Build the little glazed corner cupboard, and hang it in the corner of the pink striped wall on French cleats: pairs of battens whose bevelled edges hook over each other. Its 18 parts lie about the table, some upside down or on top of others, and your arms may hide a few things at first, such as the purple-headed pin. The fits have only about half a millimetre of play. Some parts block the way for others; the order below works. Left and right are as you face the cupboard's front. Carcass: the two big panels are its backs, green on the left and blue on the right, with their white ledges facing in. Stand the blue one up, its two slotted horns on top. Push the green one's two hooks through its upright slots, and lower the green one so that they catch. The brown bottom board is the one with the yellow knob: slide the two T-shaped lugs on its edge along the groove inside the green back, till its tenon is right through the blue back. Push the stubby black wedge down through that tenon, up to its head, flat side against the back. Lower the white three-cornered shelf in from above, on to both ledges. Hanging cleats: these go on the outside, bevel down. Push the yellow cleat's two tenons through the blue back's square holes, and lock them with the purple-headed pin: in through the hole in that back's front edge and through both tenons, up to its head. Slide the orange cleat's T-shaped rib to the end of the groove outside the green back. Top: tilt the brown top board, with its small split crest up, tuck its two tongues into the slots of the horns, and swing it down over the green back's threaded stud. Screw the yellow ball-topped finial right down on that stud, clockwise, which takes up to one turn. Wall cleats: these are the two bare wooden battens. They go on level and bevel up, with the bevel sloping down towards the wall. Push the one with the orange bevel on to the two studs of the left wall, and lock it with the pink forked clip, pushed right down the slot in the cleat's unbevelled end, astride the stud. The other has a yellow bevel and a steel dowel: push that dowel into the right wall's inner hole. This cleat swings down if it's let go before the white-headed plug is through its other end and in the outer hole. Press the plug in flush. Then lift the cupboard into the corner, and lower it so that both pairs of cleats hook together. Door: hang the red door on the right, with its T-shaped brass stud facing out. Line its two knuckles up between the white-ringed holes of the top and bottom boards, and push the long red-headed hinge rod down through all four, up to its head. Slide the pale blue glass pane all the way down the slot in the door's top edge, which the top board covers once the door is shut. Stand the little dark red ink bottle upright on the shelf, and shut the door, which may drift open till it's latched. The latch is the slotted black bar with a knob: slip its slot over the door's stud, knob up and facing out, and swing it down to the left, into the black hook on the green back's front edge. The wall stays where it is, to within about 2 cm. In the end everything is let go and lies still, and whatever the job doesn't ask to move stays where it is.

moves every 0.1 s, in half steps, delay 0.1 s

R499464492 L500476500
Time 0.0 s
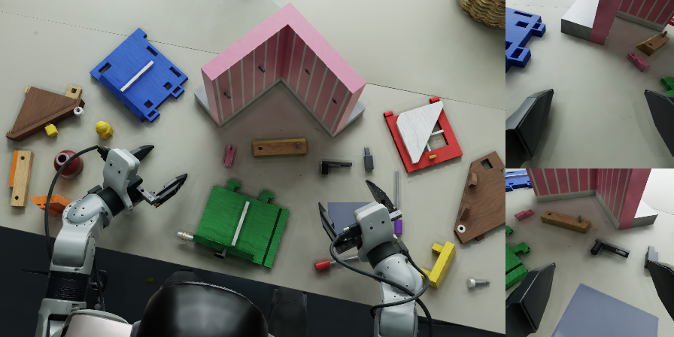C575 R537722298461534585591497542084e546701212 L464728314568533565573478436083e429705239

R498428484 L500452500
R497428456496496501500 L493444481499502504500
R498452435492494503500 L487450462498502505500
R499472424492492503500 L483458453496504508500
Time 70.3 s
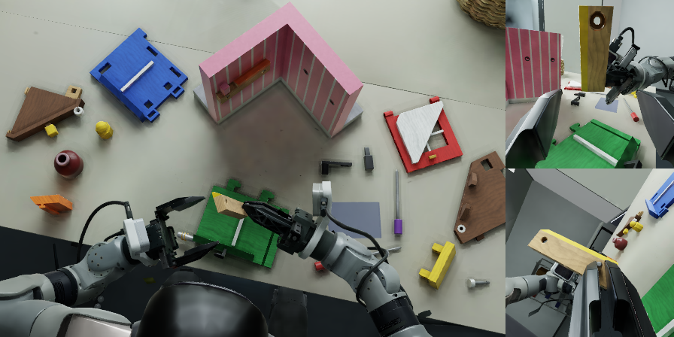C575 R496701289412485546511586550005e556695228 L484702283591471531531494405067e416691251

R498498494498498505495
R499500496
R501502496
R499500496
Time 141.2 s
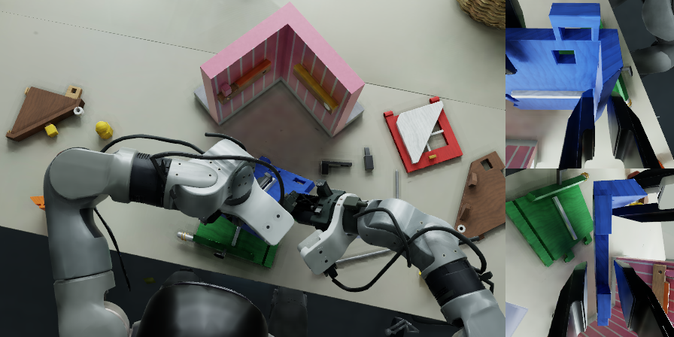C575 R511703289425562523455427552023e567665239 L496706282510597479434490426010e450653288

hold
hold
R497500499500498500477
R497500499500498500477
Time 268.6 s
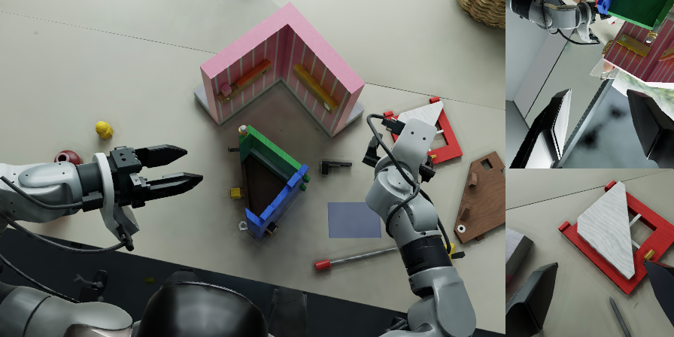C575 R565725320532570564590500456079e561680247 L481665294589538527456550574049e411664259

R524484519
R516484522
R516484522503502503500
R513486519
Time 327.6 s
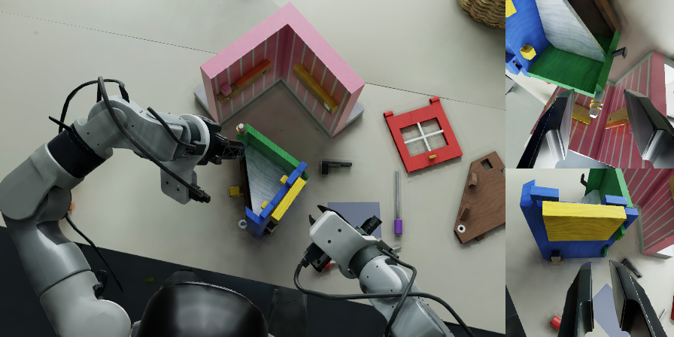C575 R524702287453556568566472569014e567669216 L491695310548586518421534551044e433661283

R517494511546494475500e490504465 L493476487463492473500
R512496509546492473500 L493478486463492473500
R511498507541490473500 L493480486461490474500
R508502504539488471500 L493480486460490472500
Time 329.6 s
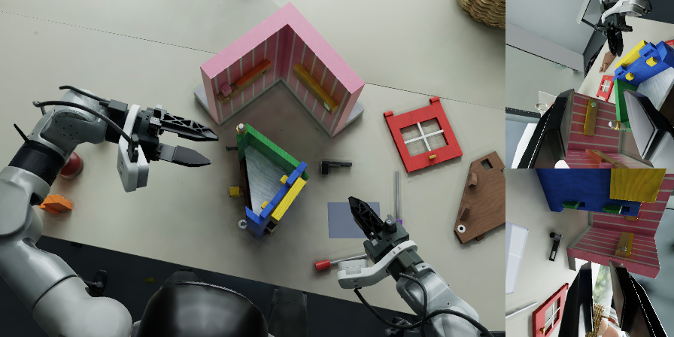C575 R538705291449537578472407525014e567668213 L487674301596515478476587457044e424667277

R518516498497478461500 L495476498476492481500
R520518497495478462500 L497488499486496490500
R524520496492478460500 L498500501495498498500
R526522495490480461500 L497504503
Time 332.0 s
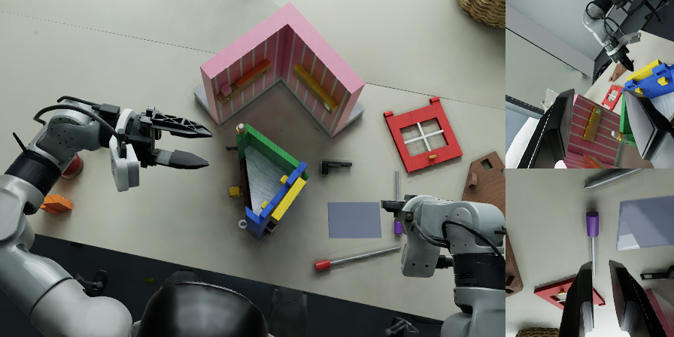C575 R562723290499598522400498507014e567667241 L486670300598502480487583445044e421668274

R505506496
R504498501
R503496503
R504496505
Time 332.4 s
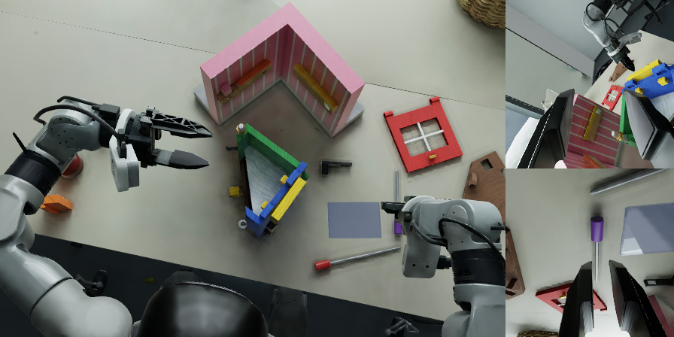C575 R563724289501598519400499507014e566666242 L486670300598502480487583445044e421668274

R504496505
R503496503
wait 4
R499516504
R500528506
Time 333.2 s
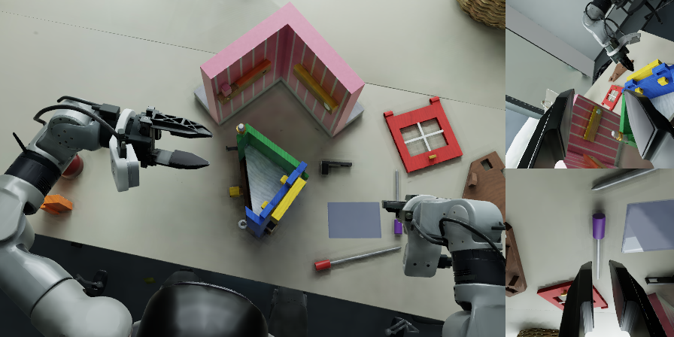C575 R563723289501598520400499507014e566666242 L486670300598502480487583445044e421668274

R500530506
R501528504
R499524504497498499500
R501522502
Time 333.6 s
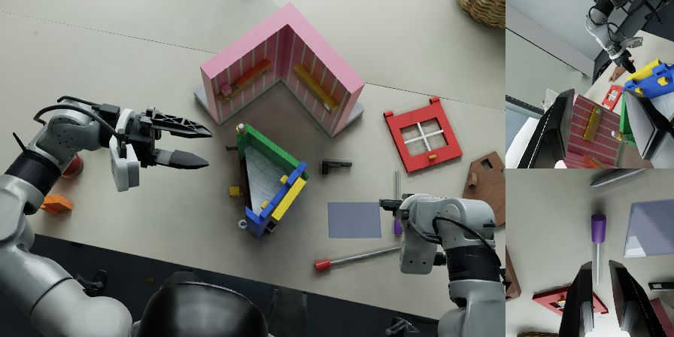C575 R563728291501598521400499507014e566668243 L486670300598502480487583445044e421668274

R501520502
R499518504
R498516501
R500516500
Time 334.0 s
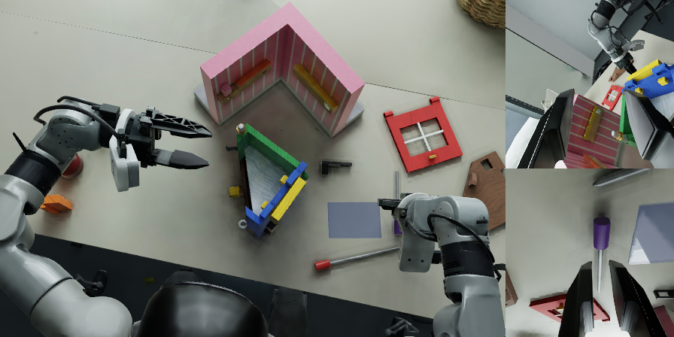C575 R563730291502598520400500507014e565669244 L486670300598502480487583445044e421668274

R499518498
R497514499
R497510499
R497506499
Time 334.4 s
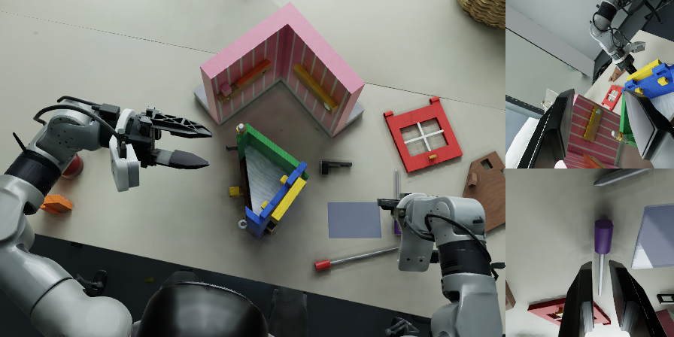C575 R564732292502598520400500507014e565670245 L486670300598502480487583445044e421668274

R499506496
R497504497
R497504497
R497502499
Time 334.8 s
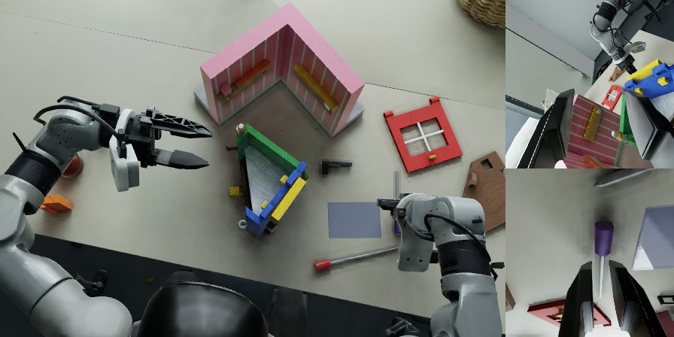C575 R563733292502598520400500507014e565670245 L486670300598502480487583445044e421668274

hold
R499502498498500501486
R500500500500500500486
hold
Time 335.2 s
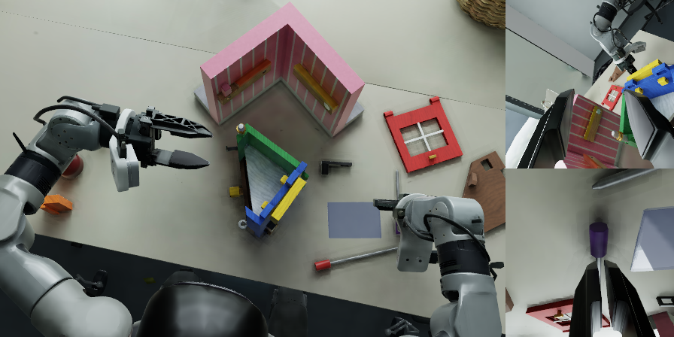C575 R563733292501598520400500507004e565670245 L486670300598502480487583445044e422668275

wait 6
R500486500 L525506491502504493500
R500470500 L548510485505508485500
R486448503499504509496 L541512485507508489500
R471432508500506519496 L519504493507504495500
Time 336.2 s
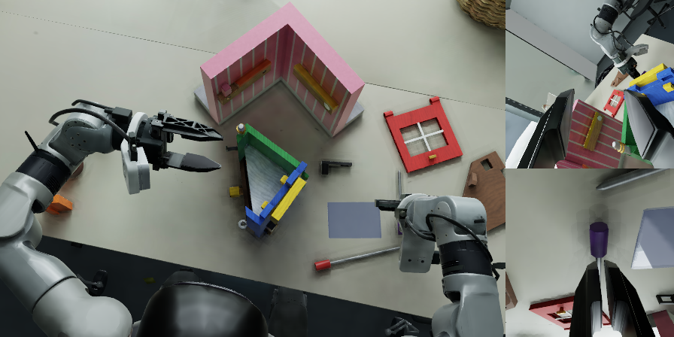C575 R564730291502598519400501507004e565669245 L491671299597497478490584446044e423670276

R452436508498512530496
R446444509496514537496
R436448510496516544496
R434446513497516546496e496472512 L503498497
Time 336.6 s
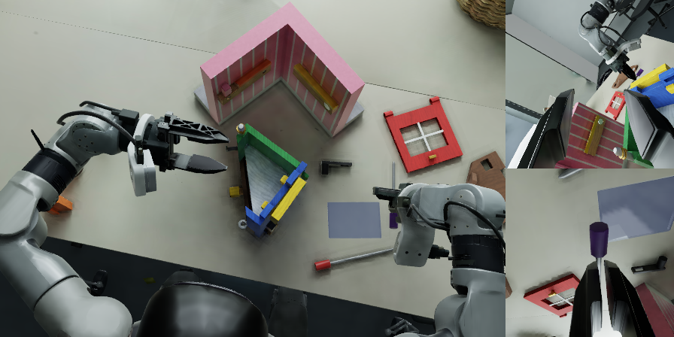C575 R557720293488598518402486513004e565665247 L492672299597497477491584447044e424671277

R434446511497516546496e495470510
R438448509494516544496
R437452507493518545496
R436446512494518544496
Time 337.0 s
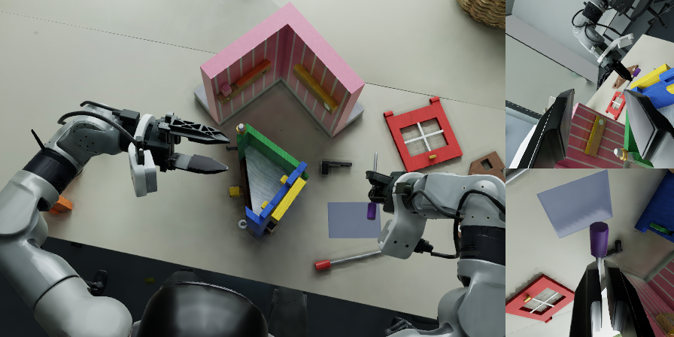C575 R546711295467593518410463522004e564661248 L492672298597497477491585448044e424671277

R434444513496518544496
R437442514496518544496
R437440514496518544496
R434440517497516546496
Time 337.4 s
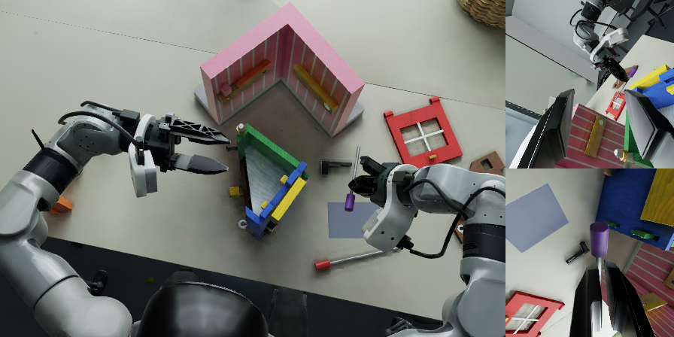C575 R535701297446582520426442534004e564659248 L492672298597497477491585448044e424671277

R436440516497518546496
R436440516497516546497
R438440518497518546496
R436440518497516546497
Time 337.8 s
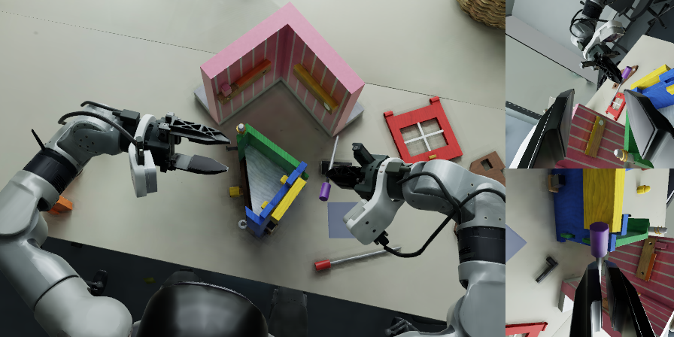C575 R525693299430567524446428542004e564658247 L492672298597497477491585448044e424671277

R438442518497518546496
R438446518496518544496
R440450517496518544496
R440452517496516544497
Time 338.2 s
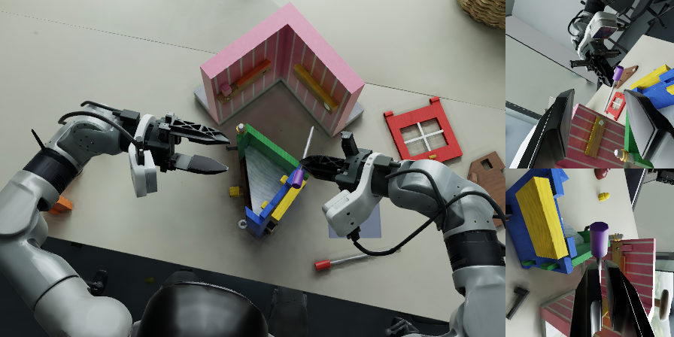C575 R516686301420551530466419548004e565657246 L492672298597497477491585448044e424671277

R460464512498512530496
R464466513499512528496
R464468513499510528497
R464470513499510528497
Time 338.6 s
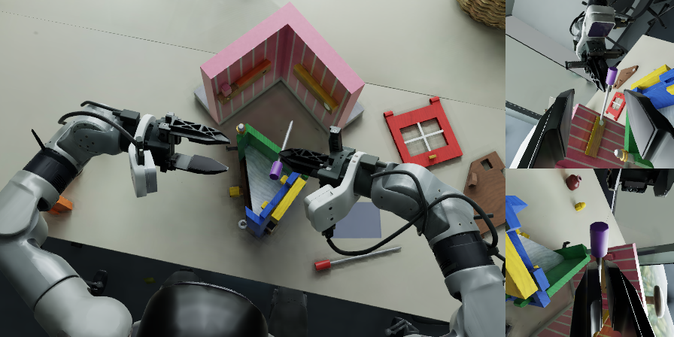C575 R508682303414538535484416552004e565658245 L492672298597497477491585448044e424671277

R475476509501508521497
R479478507500508517497
R479480507500506517497
R480480509500506517497
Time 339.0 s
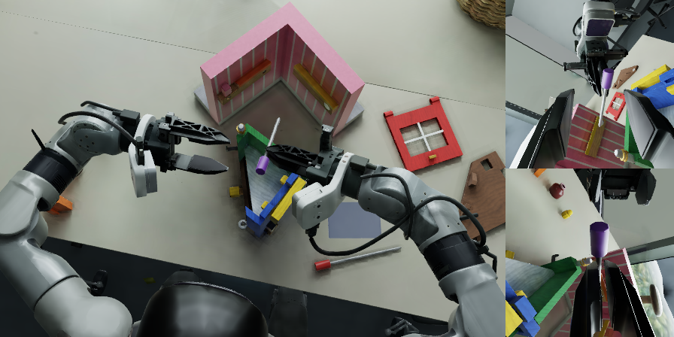C575 R504679304412528539497415553004e565659246 L492672298597497477491585448044e424671277

R482482509502504516497
R484480508502506516497
R481482507501506515497
R485482505500504513497
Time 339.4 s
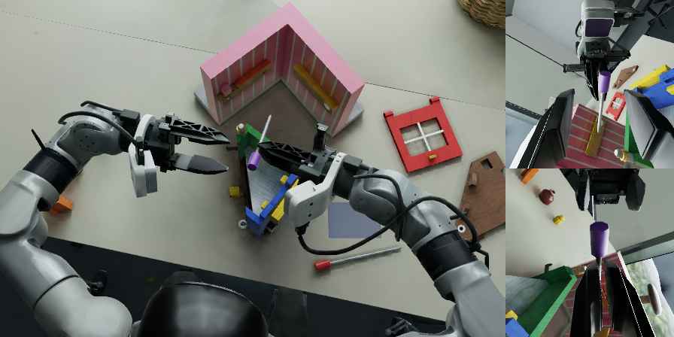C575 R501678305412522542504416553004e565660247 L492672298597497477491585448044e424671277

R489486504501502510497
R495486504501502508497
R497488503
R497488503
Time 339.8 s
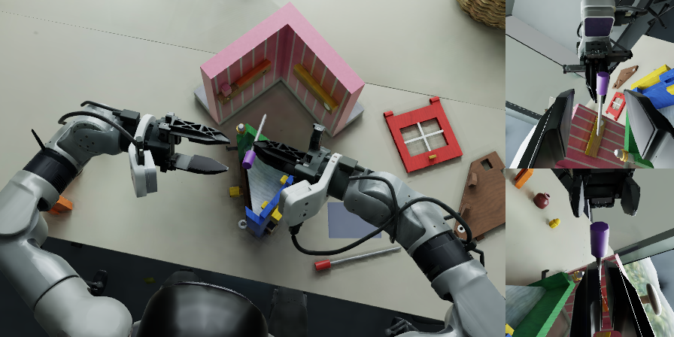C575 R500678305411520542507416554004e565660247 L492672298597497477491585448044e424671277

R499488504
R499488503
R499490503
R499494503
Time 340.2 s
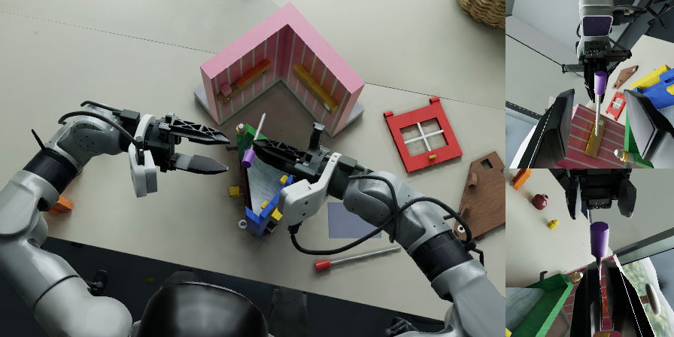C575 R499677305411518543509416553004e565660247 L492672298597497477491585448044e424671277

hold
hold
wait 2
L514500497
L527500493497500499500
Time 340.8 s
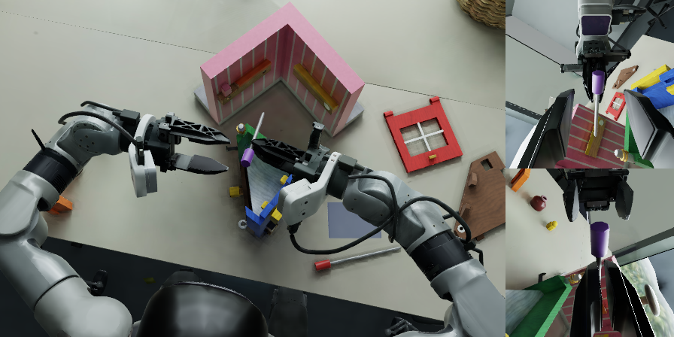C575 R499676305411518542509416553004e565660247 L492672298597496477491585448044e424671277

L527500493
L523500494
L520500495
L520500495500502500500
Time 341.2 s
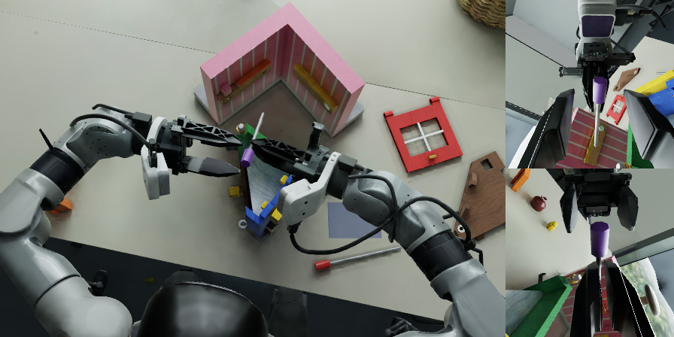C575 R499676305411518542509416553004e565660247 L497672297597496477491584447044e425671278

L518500496
L518498496
L510500499
L511498496
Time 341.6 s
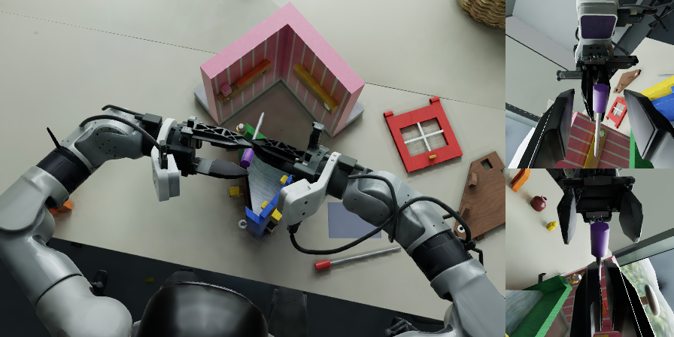C575 R499676305411518542509416553004e565660247 L500672297597496476491584447044e426671278

L513498495
L511498496
L506500498
hold
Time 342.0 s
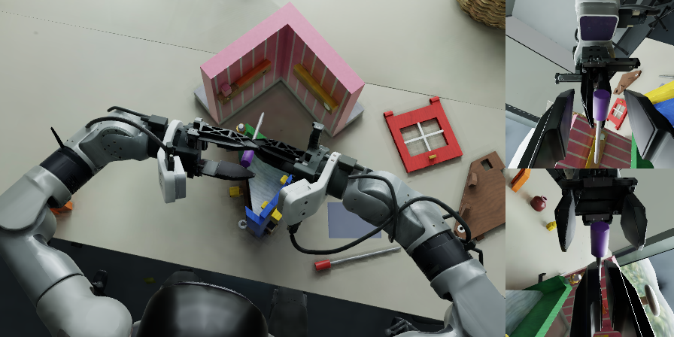C575 R499676305411518542509416553004e565660247 L501671296597496476491584447044e427671279

hold
hold
L500500500500500500460
L500500500500500500460
L500500500500500500469
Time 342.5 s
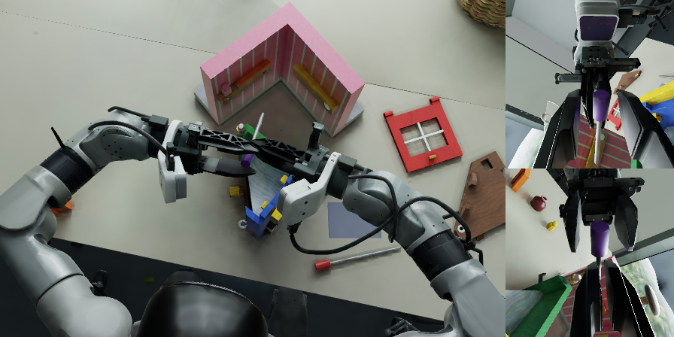C575 R499676305411518542509416554004e565660247 L501671296597496476491584447012e427671279

L500500500500500500488
L500500500500500500488
L500500500500500500488
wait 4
R500500500500500500536
R500500500500500500536
R499500498499500498526
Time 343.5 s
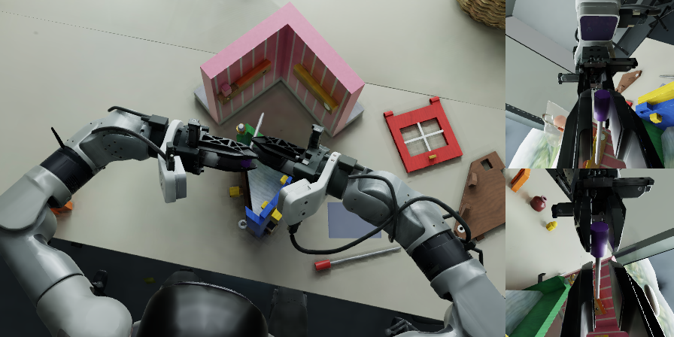C575 R499676305411517542509416553022e565660247 L501671296597496476491584447012e427671279

R499502498499500498507
hold
hold
hold
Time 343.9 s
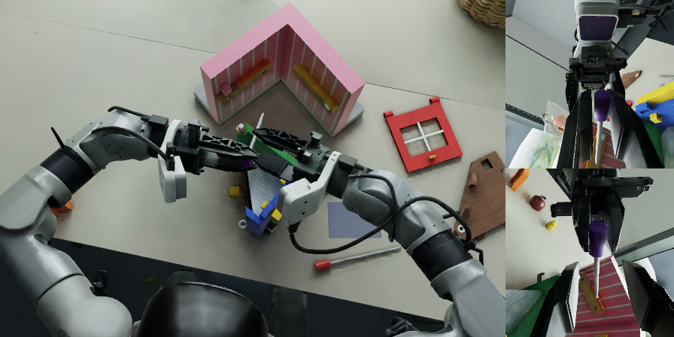C575 R499676305411518543509416553038e565660246 L501671296597496476491584447012e427671279

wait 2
R516498492
R528496488
R531494485
R516494490
R514494491
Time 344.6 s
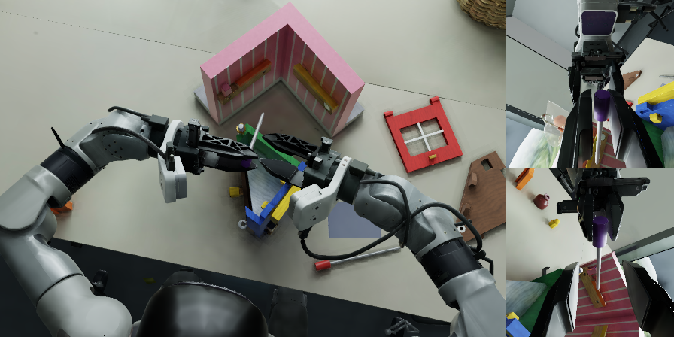C575 R503676303411519542508416553038e566659244 L501671296597496476491584447012e427671279

R514496493
R518496491
R514496493
R516496492
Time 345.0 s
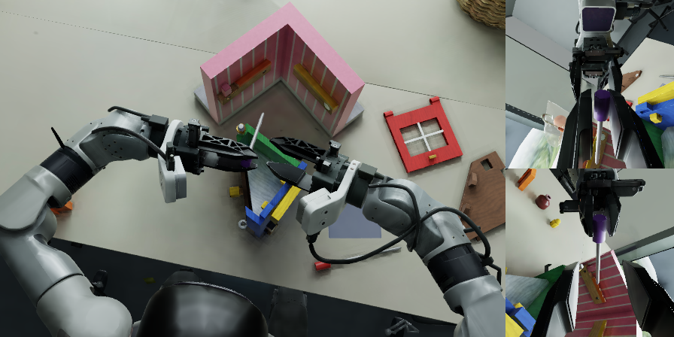C575 R505675302411519542508416553038e566659242 L501671296597496476491584447012e427671279

R514496493
R513496495
R506496498
R504498501
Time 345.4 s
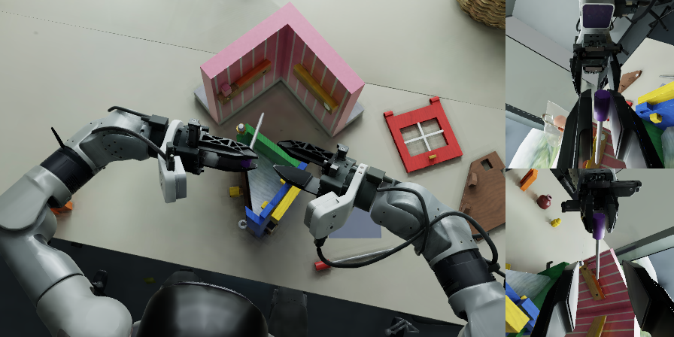C575 R507674301411518542508416553038e567658241 L501671296597496476491584447012e427671279

hold
hold
hold
hold
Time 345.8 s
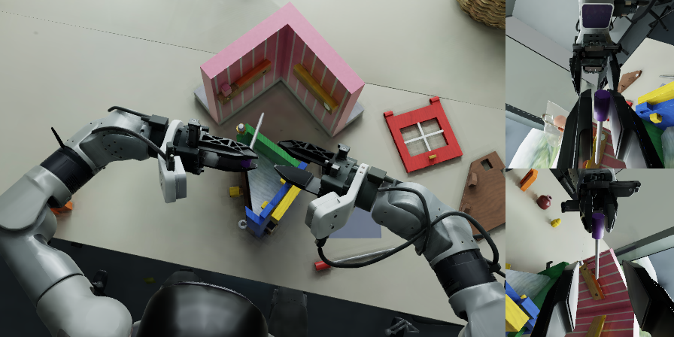C575 R508674301411518542508416553038e567658240 L501671296597496476491584447012e427671279

R503500501499502503500e500502500
R505496507499504504500e501504497
R507492514498510505500e501504497
R512486523494516506500e502506495
R516484528490520508500e503506490
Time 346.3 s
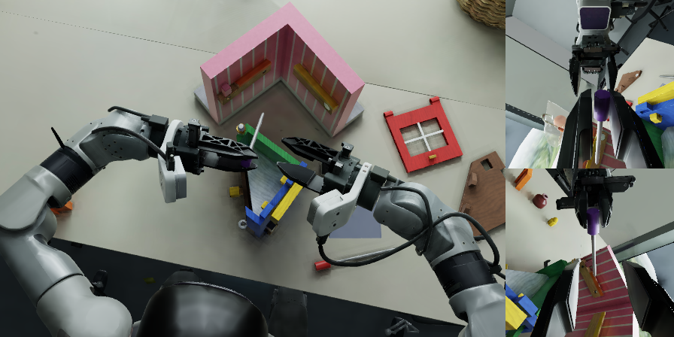C575 R510674303413517547513417555038e567659240 L501671296597496476491584447012e427671279

R521482529489524510500e502508489
R526480531487528511500e504508486
R530482530483528512500e505508483
R533482527479530514500e505508483
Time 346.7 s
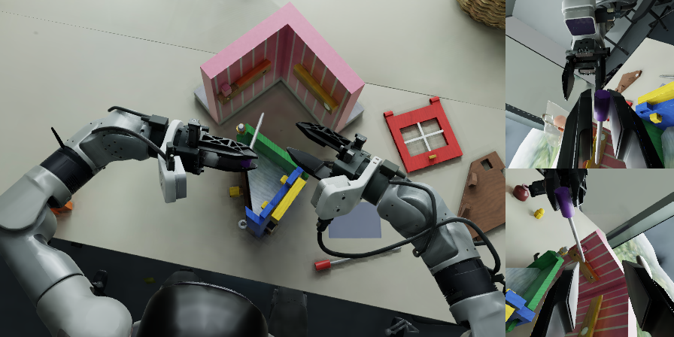C575 R514672308420516558528424559038e568660237 L501671296597496476491584447012e427671279

R536486519475530513500e503508480
R536492511470528513500e505506477
R532494501469526513500e503506478
R532502493464524513500e503504478
